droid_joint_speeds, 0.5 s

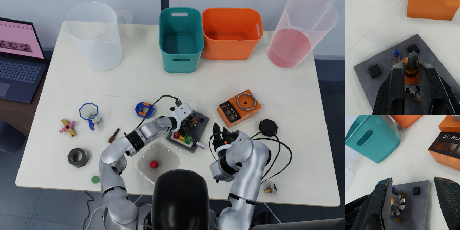R joints -114 -38 146 -36 -108 -75 77, 333 -145 119, 96 10 -26, -9 -78 -62, 42. L joints -72 31 -60 19 -62 32 -7, 382 -43 75, 46 -67 -58, -82 -57 1, 13. Camera -16 21 990, 41 1 -91, 5 -100 1

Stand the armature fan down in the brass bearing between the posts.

[0.00, 0.00, 0.00, 0.00, 0.00, 0.00, 0.00, 0.49, 0.01, -0.01, 0.00, 0.03, 0.02, -0.02, -0.03, 1.00]
